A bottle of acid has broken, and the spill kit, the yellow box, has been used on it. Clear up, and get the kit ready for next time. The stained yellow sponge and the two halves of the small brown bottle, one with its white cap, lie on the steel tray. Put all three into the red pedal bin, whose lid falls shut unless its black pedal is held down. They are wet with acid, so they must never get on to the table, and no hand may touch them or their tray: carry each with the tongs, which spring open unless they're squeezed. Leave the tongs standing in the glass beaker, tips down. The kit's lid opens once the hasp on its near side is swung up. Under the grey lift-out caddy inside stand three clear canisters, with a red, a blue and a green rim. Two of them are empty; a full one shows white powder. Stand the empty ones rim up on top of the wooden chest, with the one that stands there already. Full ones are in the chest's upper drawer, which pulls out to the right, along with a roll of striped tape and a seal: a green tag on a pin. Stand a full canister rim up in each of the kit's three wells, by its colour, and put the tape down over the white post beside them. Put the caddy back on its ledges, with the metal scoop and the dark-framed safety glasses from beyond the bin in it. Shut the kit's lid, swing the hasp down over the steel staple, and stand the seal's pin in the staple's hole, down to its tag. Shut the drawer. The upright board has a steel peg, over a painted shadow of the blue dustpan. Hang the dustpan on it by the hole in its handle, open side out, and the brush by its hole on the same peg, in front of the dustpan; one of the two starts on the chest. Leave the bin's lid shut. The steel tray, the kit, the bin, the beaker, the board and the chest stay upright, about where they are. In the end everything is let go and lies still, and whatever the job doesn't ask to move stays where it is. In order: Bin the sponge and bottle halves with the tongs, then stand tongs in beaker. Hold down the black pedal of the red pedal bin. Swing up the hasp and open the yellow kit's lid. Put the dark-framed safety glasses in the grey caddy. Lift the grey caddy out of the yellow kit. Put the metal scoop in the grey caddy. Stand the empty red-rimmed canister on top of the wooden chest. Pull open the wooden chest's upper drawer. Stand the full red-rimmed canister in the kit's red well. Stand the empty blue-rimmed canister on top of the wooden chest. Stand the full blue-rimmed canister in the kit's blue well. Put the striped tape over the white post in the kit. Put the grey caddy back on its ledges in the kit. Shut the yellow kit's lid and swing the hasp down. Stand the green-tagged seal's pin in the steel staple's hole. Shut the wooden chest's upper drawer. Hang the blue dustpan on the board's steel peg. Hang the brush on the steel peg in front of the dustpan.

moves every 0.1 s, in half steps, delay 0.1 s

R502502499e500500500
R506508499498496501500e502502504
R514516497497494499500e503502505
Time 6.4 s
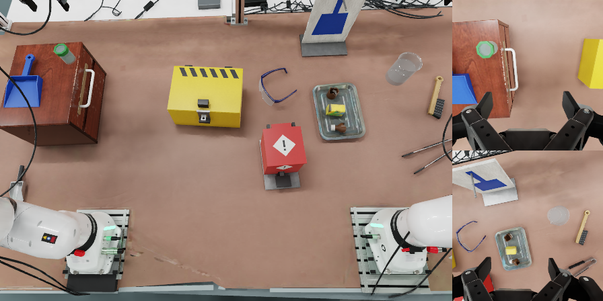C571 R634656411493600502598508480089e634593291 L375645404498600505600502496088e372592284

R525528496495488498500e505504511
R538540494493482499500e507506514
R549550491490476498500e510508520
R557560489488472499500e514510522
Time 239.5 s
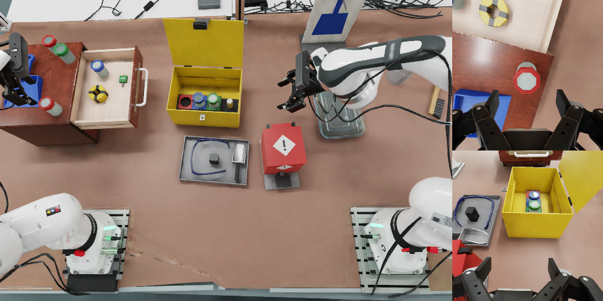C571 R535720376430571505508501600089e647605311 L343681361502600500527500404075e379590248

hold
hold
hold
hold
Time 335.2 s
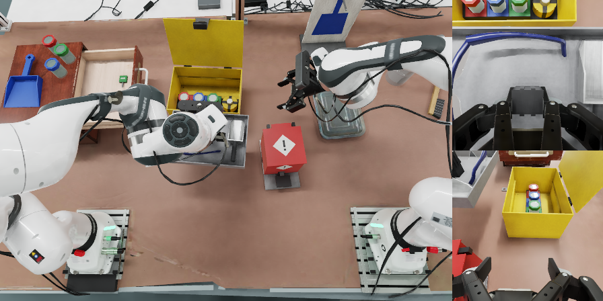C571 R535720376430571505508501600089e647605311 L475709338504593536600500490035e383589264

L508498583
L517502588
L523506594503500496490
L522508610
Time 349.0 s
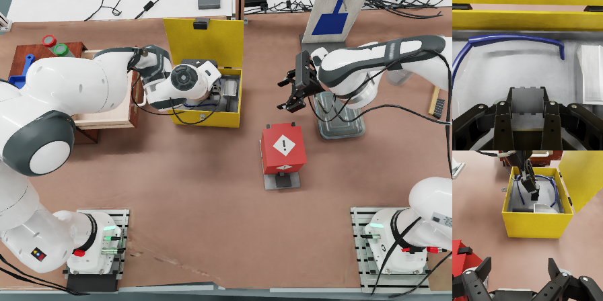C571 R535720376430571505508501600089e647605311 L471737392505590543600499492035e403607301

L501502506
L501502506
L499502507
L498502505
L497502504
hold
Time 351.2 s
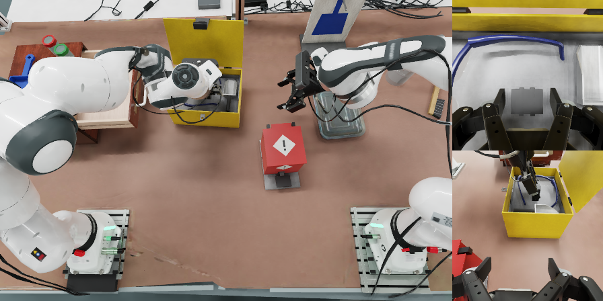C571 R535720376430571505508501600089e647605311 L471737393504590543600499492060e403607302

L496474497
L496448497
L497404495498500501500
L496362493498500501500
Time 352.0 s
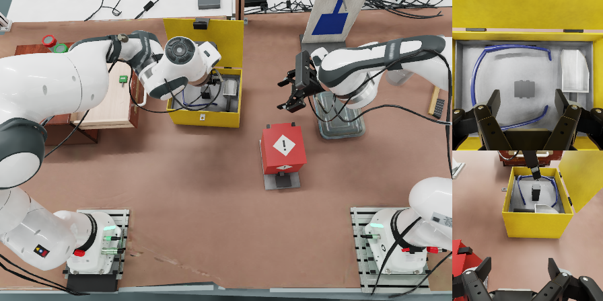C571 R535720376430571505508501600089e647605311 L471712389504594534600499491072e395599292

L492334475487500505500
L494336488493500504500
L499348516507500501500
L502356539517500498500
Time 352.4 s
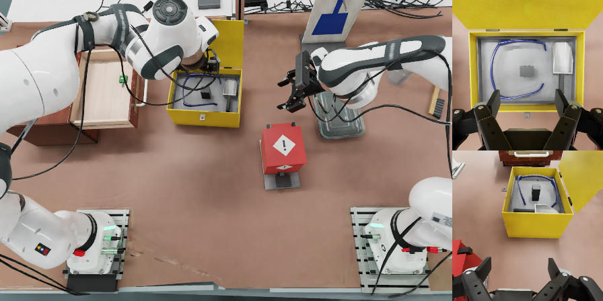C571 R535720376430571505508501600089e647605311 L471688385502596529600501490072e390594284

L501392564519498497500
L498422584518498500500
L494456572513498503500
L497478578509498504500
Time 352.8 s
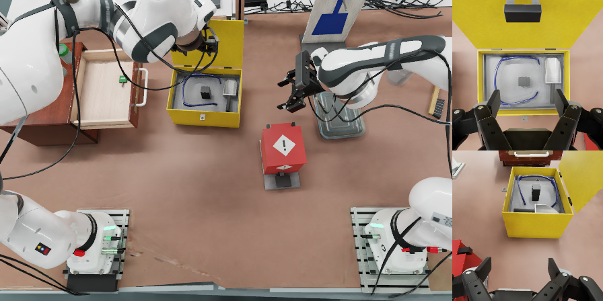C571 R535720376430571505508501600089e647605311 L472674392505594535599498490072e388593283

L502494584507498505500
L506498587507498505500
L506498587505498506500
L503496581505498506500
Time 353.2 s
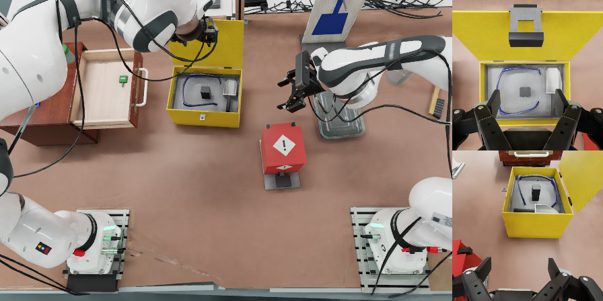C571 R535720376430571505508501600089e647605311 L472675400505593535600498490072e390595287

L503492577507498505500
L500488563507498505500
L499488556507498505500
L497486551507498505500
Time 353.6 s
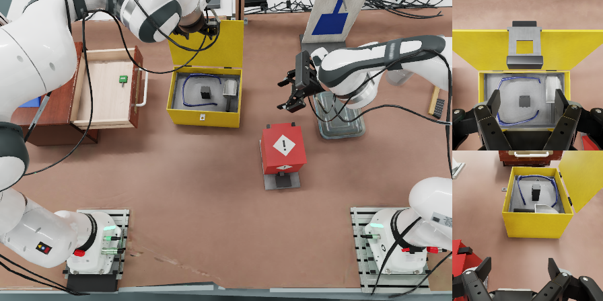C571 R535720376430571505508501600089e647605311 L473676406505594535600498490072e392598292

L496486549507498505500
L496488549507498505500
L496490549507498505500
L497490547507498505500
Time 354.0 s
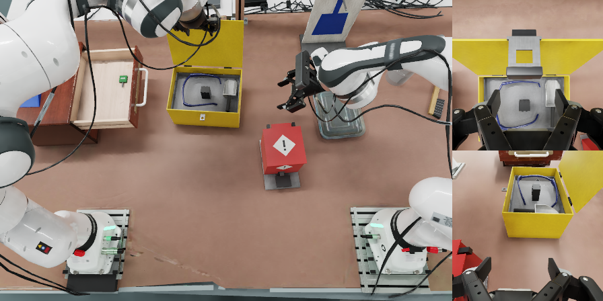C571 R535720376430571505508501600089e647605311 L473675409505593535599498490072e394599294

L496490545505498506500
L495490543505498506500
L495488538507498505500
L495488534507498505500
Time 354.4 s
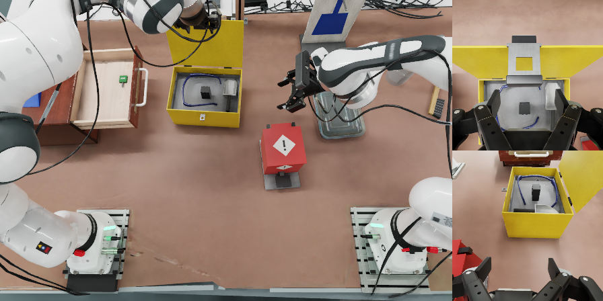C571 R535720376430571505508501600089e647605311 L474675411505594535599498490072e394600296

L493490530507498505500
L492488529507498505500
L492490529507498505500
L492490529507498505500
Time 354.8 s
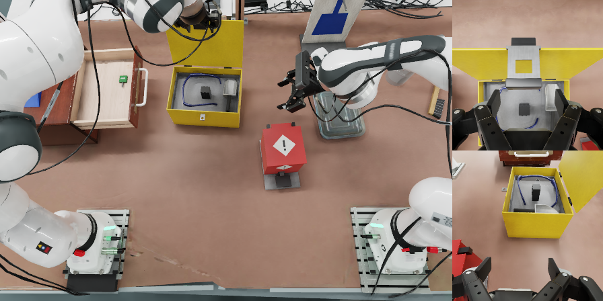C571 R535720376430571505508501600089e647605311 L474675412505593535599498490072e395601297

L494492523504498504460
L498496514504498503460
L502498508503498501460
L503500501500498500460
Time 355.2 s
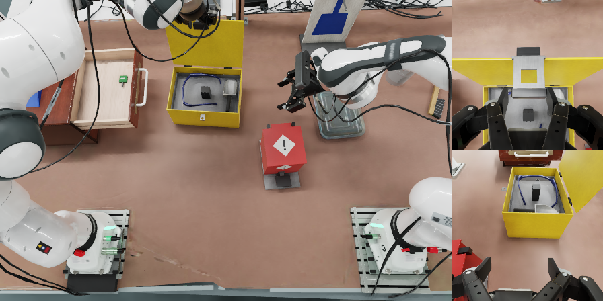C571 R535720376430571505508501600089e647605311 L473674415503593538599501490045e395602298

L502500499500498500460
L502500499500498500460
L502500499500498500460
hold
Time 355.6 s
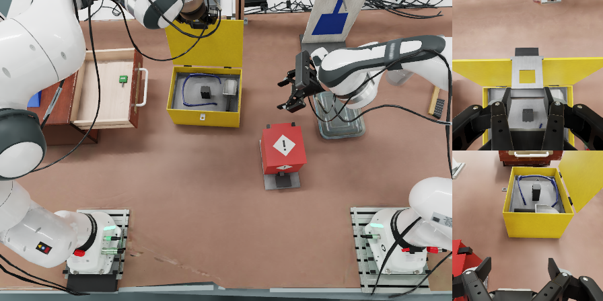C571 R535720376430571505508501600089e647605311 L473674415503593538599501490045e395602298

hold
hold
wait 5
L498498474
L496496448
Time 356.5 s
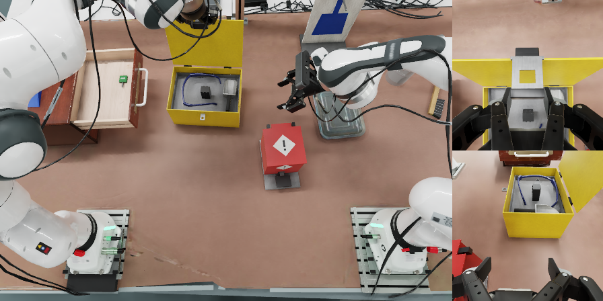C571 R535720376430571505508501600089e647605311 L473674415503593538600501491045e395602297

L494494418
L491494390
L490496369
L489500358
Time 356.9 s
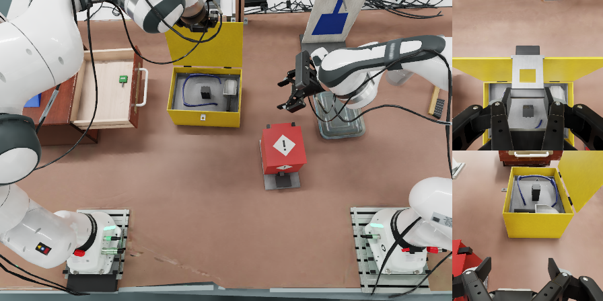C571 R535720376430571505508501600089e647605311 L472674408501593537600502493045e394599293

L489510358
L489518362503506496490
L489530367503506496490
L489538371503506496490
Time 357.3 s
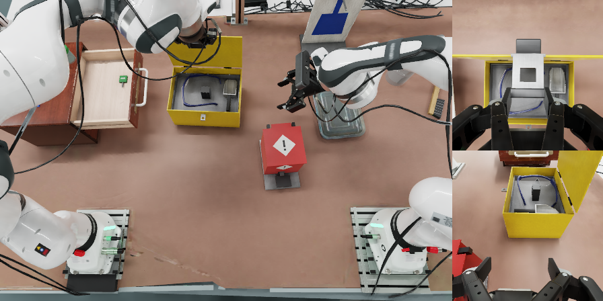C571 R535720376430571505508501600089e647605311 L471675393500593537600502494045e389594283

L487546377502506495490
L487552381502506495490
L488560387502506495490
L488566392503508496490
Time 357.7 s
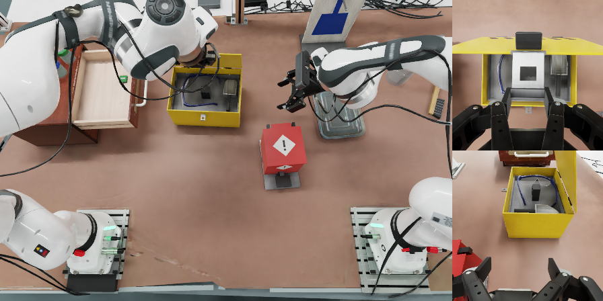C571 R535720376430571505508501600089e647605311 L470681378500593536600502494045e386591275

L488572401502508495490
L489576407500508496490
L489582416498508496490
L489584425496508496490
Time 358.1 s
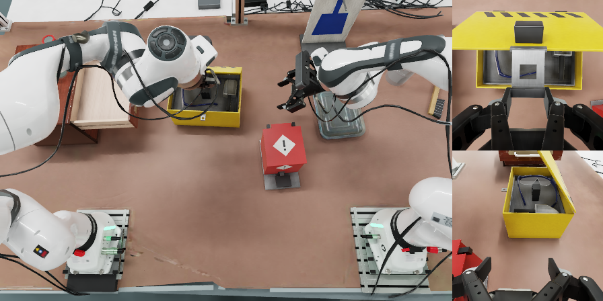C571 R535720376430571505508501600089e647605311 L469691366500594535600502494045e384590270

L490586436494508496490
L490588445491508496490
L492584457489508496490
L493580468487508496490
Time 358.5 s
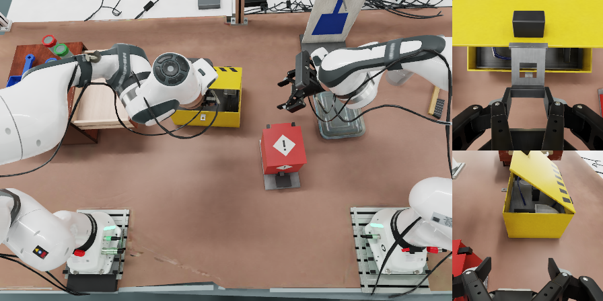C571 R535720376430571505508501600089e647605311 L469703358499595531600503494045e384590270

L494574479487506496490
L495566489488506495490
L495550498493506495490
L493540504495508494490
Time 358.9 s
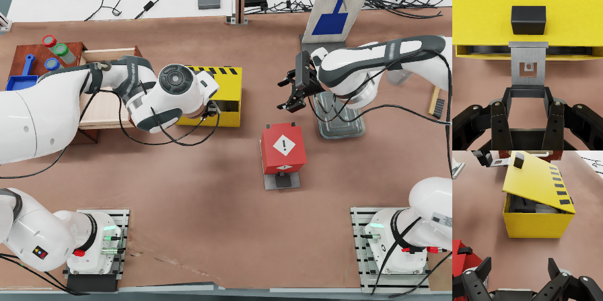C571 R535720376430571505508501600089e647605311 L468712354498597525600503494045e387591273

L493532508495508494490
L494528510496508493490
L492524511497508495490
L493522513497508495490
